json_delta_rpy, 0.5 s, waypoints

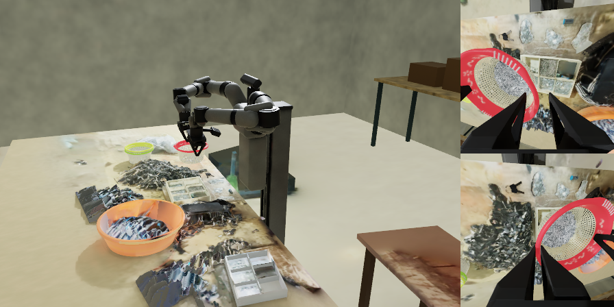R 340 -73 219, -1 22 -98, 2 98 22, 8. L 337 79 210, -2 -23 -97, -2 97 -23, 39. Base. Camera 763 1767 834, -31 -89 -34, -94 33 0

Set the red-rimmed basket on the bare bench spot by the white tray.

{"right": {"position": {"x": 0.1, "y": 0.3, "z": 0.0}, "grip": 0.00}, "left": {"position": {"x": 2.9, "y": -1.5, "z": 1.3}, "rotation": {"roll": 0.0, "pitch": -1.0, "yaw": -0.2}, "grip": 0.00}}
